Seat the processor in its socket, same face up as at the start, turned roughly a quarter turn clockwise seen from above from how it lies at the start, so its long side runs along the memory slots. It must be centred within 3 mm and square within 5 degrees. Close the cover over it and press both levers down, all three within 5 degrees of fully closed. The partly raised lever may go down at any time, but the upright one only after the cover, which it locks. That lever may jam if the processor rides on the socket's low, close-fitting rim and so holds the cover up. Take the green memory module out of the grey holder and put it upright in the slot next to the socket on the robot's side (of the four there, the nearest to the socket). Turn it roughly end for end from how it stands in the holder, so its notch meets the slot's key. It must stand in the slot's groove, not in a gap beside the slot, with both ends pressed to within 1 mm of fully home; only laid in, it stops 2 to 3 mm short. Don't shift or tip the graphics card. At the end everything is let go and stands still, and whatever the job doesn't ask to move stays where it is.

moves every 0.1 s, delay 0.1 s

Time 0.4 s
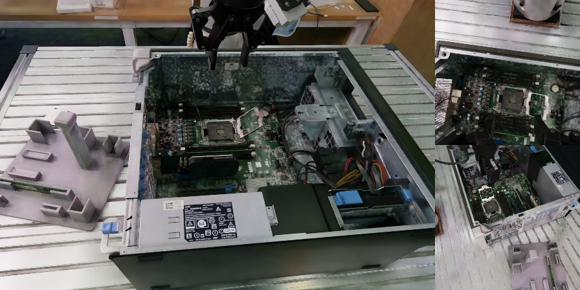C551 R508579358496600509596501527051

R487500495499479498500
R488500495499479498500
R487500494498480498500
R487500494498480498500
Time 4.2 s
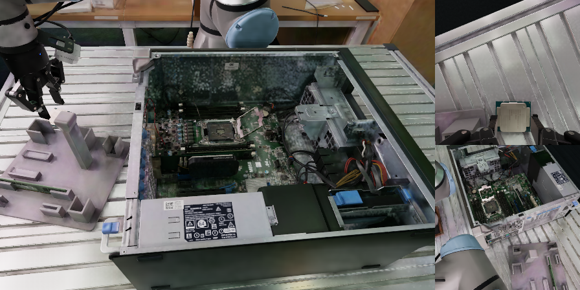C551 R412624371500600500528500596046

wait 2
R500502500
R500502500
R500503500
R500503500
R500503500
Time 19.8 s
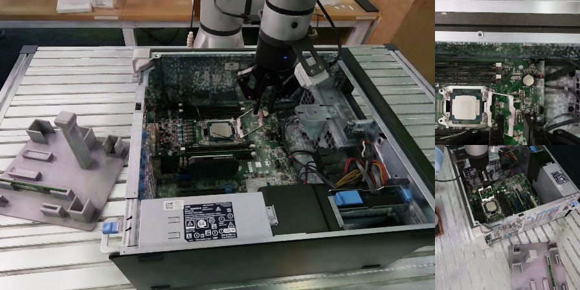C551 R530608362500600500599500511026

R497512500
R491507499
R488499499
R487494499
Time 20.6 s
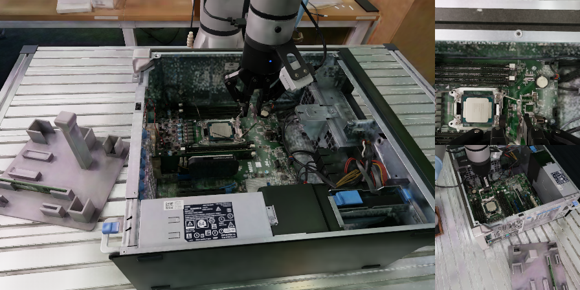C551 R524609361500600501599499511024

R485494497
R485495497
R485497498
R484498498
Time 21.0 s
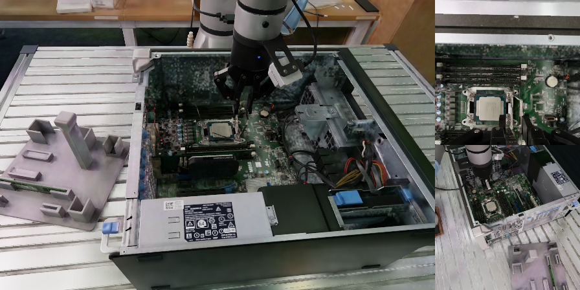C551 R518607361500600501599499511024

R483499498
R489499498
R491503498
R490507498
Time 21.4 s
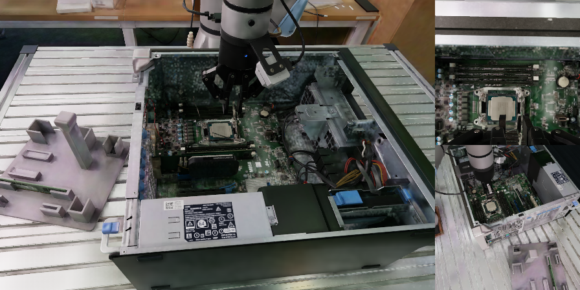C551 R514607360500600501599500511024

R487510498
R487511499
R487511499
R488510500
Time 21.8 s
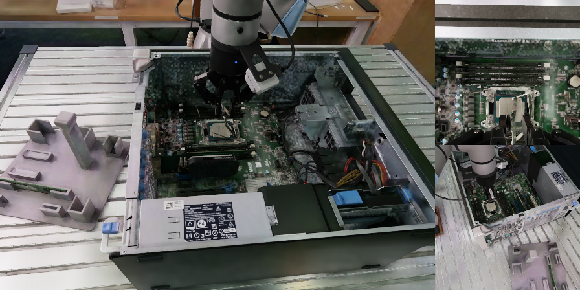C551 R509610359500600501599500511024

R489510500
R490512499
R491511499
R492512500
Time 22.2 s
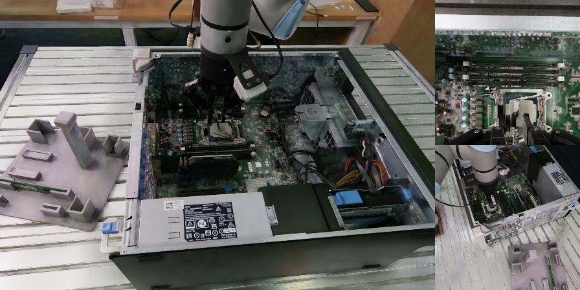C551 R505614359500600501599500511024

R493513500
R495511500
R496507500
R495505500
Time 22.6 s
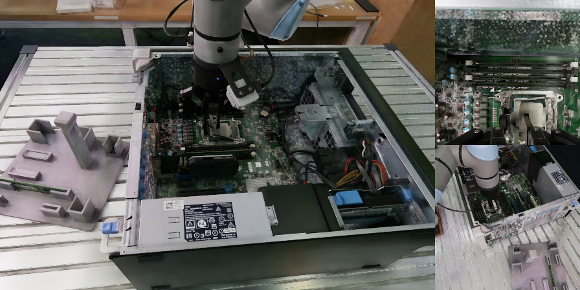C551 R503618359500600501599500511024

R493504500
R491501499
R496494494
R501488488
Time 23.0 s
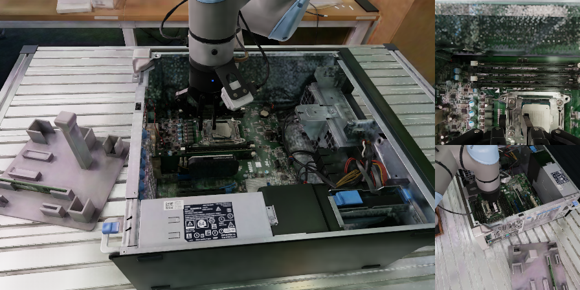C551 R501619358500600501599500511024

R508483482
R510482479
R511484480
R512486482
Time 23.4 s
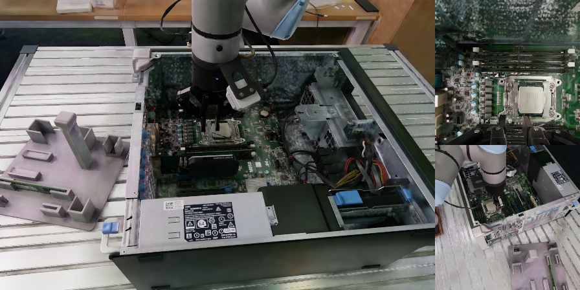C551 R503613352500600501599500511024

R508492490
R504496495
hold
hold
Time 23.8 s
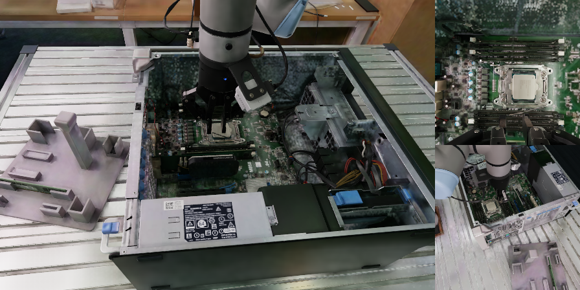C551 R505610349500600501599500511024

R500506499500500500476
R500512499500500500476
R500517500500500500478
R501517501500500500494
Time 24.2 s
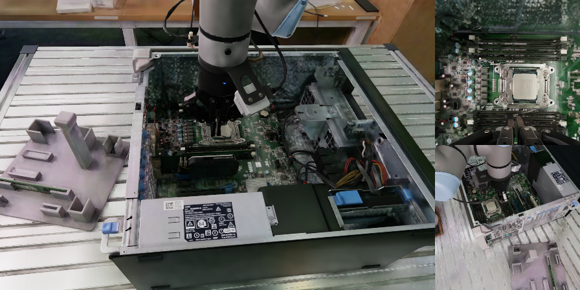C551 R505612348500600501599500511004

R501517501
R500517501
R500516501
R500514501
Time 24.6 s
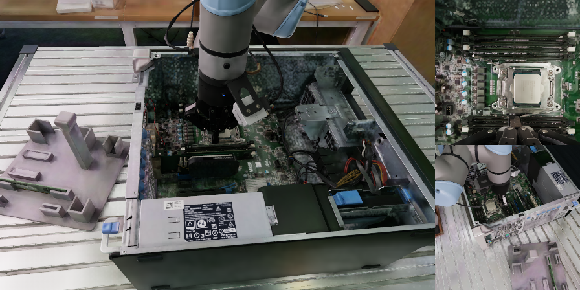C551 R505618348500600500599500511001

R500510500
R500508500
R500505500
R501504501
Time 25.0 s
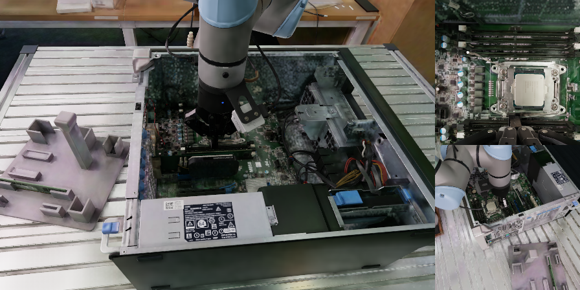C551 R505622348500600500599500511001

R501502501
hold
R498493502
R496486504
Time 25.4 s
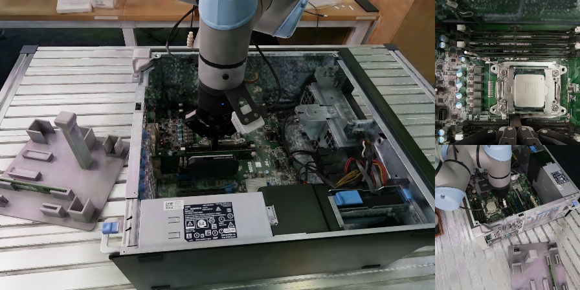C551 R505622349500600501599500511001

R480475513499500505500
R467470521499500510500
R459468528498500514500
R462470529499500514500
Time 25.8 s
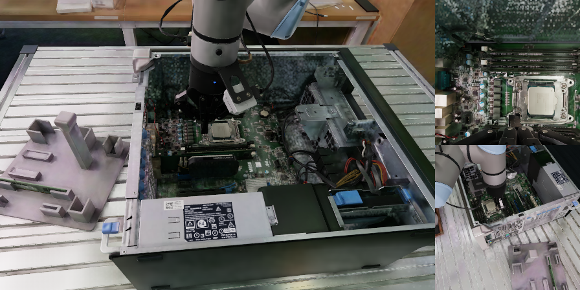C551 R498614354492600500599508511001

R475482524499500509500
R486492519500500503500
R494499515
R497499514
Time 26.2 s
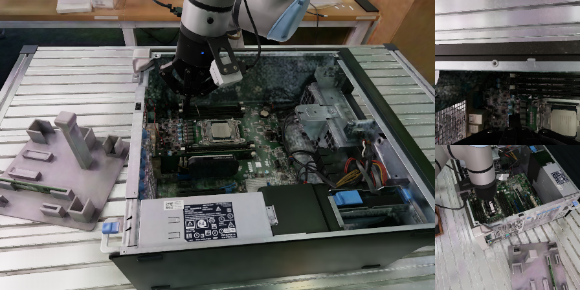C551 R489607362483598499598517511001

R501500513
R508500509
R513499505500500499500
R516499502500500498500
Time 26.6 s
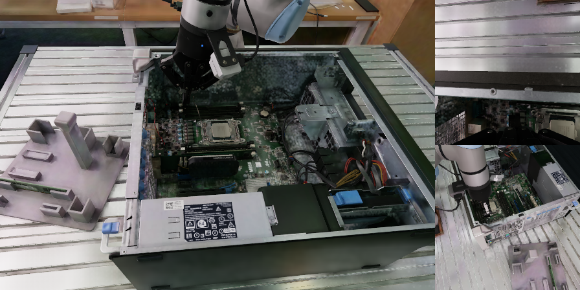C551 R490607366483599499598517511001

R516500502500500497500
R516500502501500497500
R517500502501500496500
R516502501500500496500
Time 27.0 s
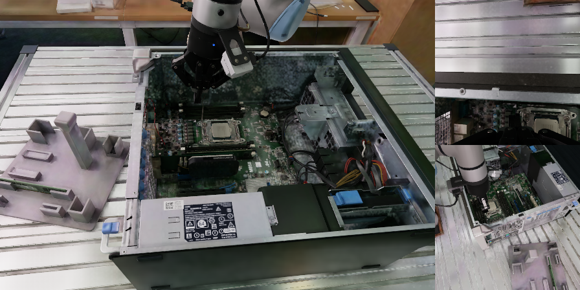C551 R496607367487599499598513511001

R516503501500500496500
R515505502500500497500
R515506502501500497500
R515508502500500496500
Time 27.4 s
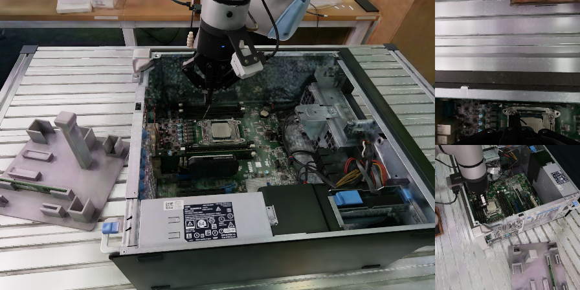C551 R501608368491600500599509511001

R514508501501500496500
R513510502500500496500
R512511501501500497500
R511512502500500497500
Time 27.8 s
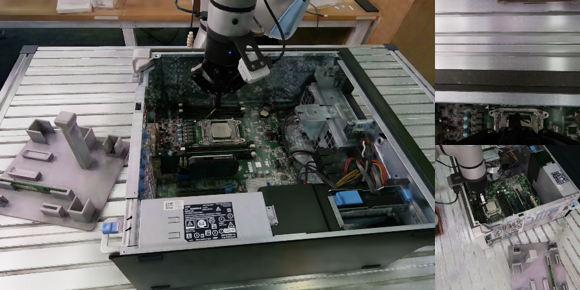C551 R506611368496600500599504511001

R510513501501500497500
R508514502
R507513501500500498500
R506513501
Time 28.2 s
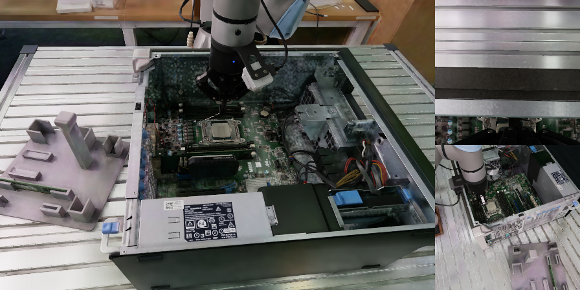C551 R510616368499600501599501511001

R505514501
R503513501
R502510501
R501506500
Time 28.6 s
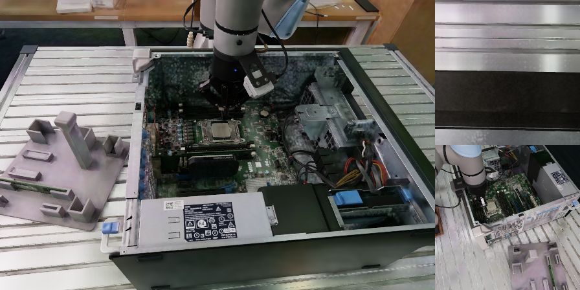C551 R511620369500600500599500511001

R500504500
R500502500
hold
R499493500
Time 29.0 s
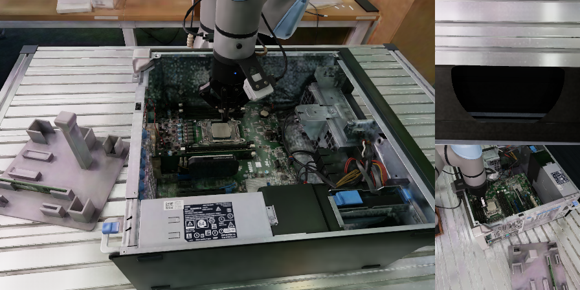C551 R511622368500600500599500511001

R498485498
R494472491
R491465484
R487463477
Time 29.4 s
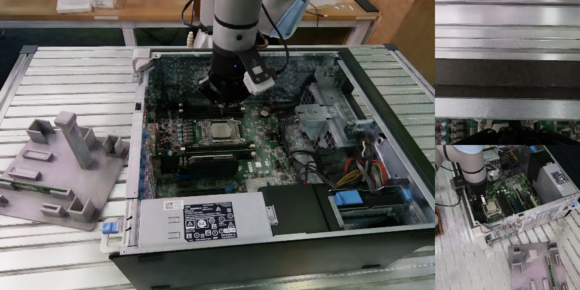C551 R510615367500600501599500511001

R486467473
R491481482
R496492492
hold
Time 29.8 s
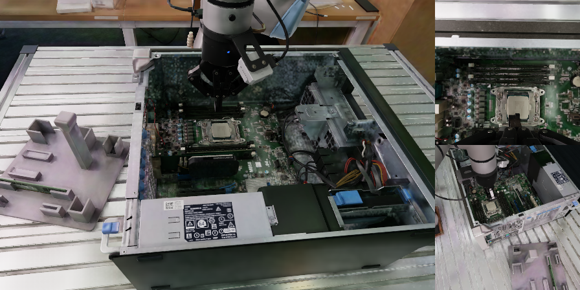C551 R506605359500600500599500511001

hold
R497492496500500500524
R494484492500500500524
R486473482500507500523
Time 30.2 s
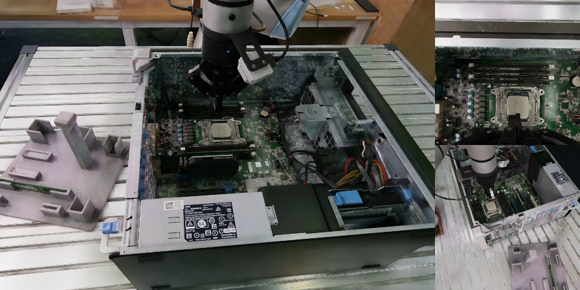C551 R506604359500600500599500511008

R480469477500514500509
R473466471500520500500
R470465470500519500500
R466465469500519500500
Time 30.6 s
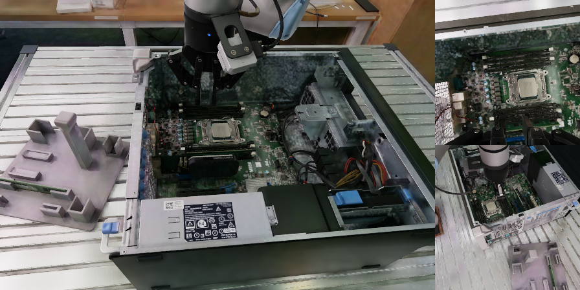C551 R498592350500600500600500494025

R465465470500519500500
R463467471500520500500
R462467472500519500500
R459468474500519500500
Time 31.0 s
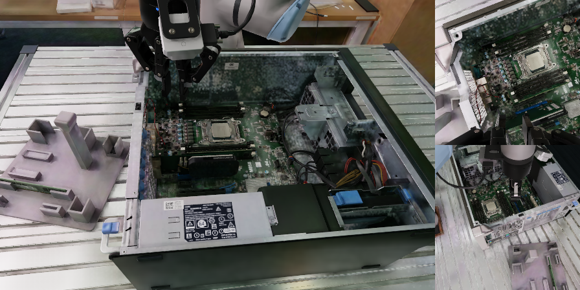C551 R485580339500600500595500470025

R458469476500519500500
R461473480500520500500
R466476483500519500500
R480487491500512500500
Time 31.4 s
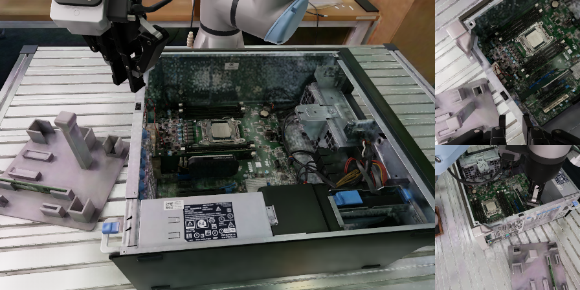C551 R471569331500600500585500447025

R492495496500505500500
hold
hold
R496503498500502500500
R487511494500508500500
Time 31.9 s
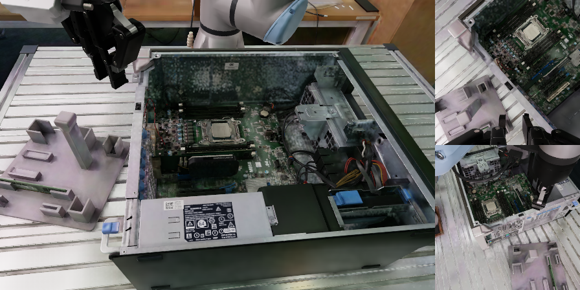C551 R467567329500600500581500441025

R474523488500517500500
R461534483500525500500
R452545481500531500500
R445552482500535500500
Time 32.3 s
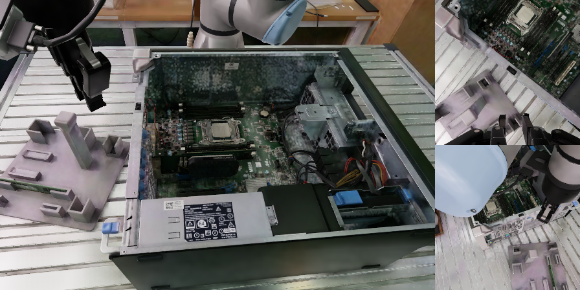C551 R457576325500600500565500424025

R442559484500538500500
R442562488500539500500
R445562493500538500500
R451558498500535500500
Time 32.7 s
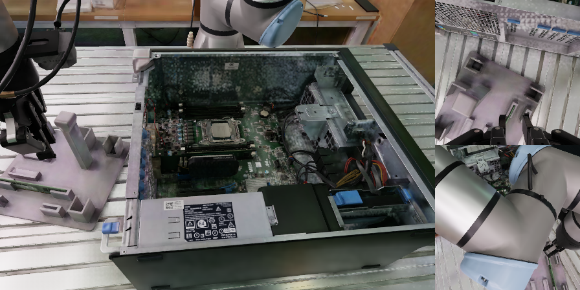C551 R436597319500600500523500403025

R459551500500530500500
R469540501500524500500
R480526501500515501500
R491511501500507501500
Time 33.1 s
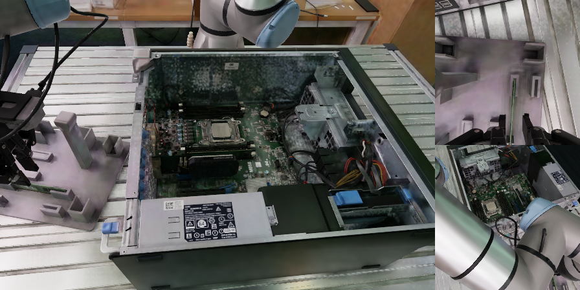C551 R423615319500600500487500401025

R497503501
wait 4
R500503501
R500505501
R500506501
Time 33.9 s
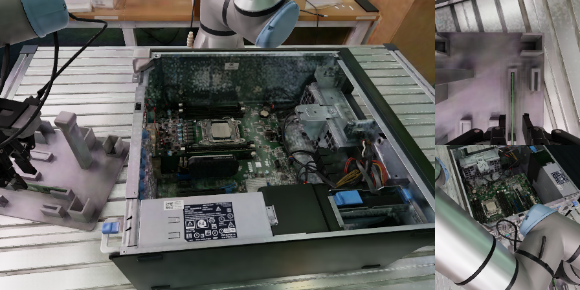C551 R421617320499600500483500401025

R499504501
R499504501
R500505500
R500505500
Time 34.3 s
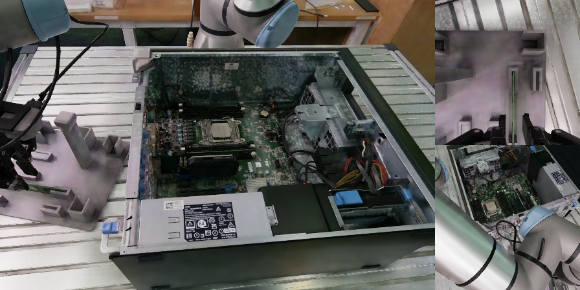C551 R421618320499600500483500401025

R500504500
R500503500
R500503500
R500503500
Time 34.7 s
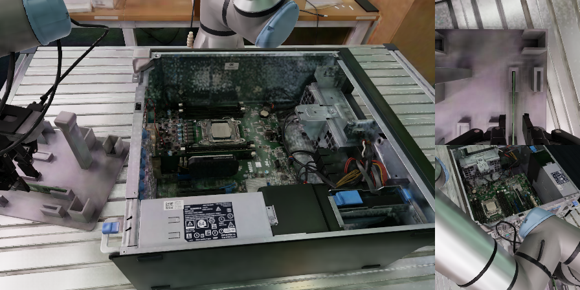C551 R421620320499600500483500401025

R501503500
R501503500
R500503500500499499500
R500503500
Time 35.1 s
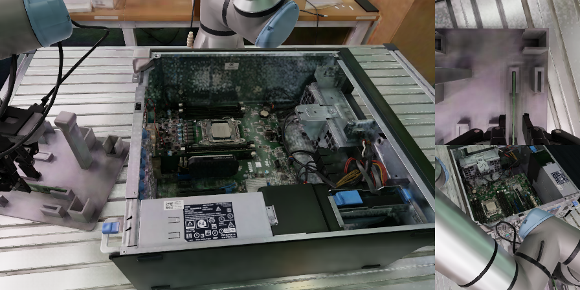C551 R421620320499600500483500401025

R500502500
R500502500
R500502500
R500503500
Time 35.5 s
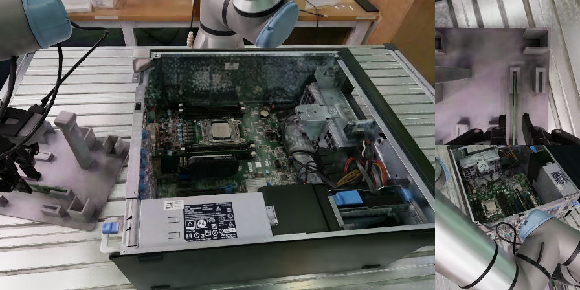C551 R421621320500600500484500401025

R500503500
R500503500
R500502500
R500502500
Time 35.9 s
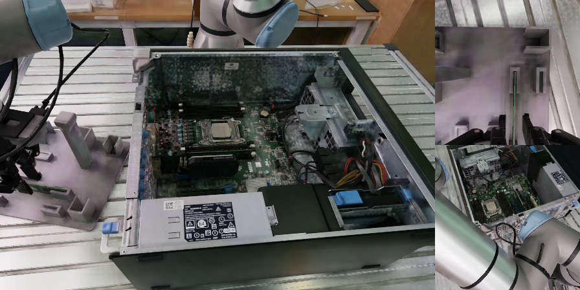C551 R421622320500600500484500401025

R500502500
hold
hold
hold
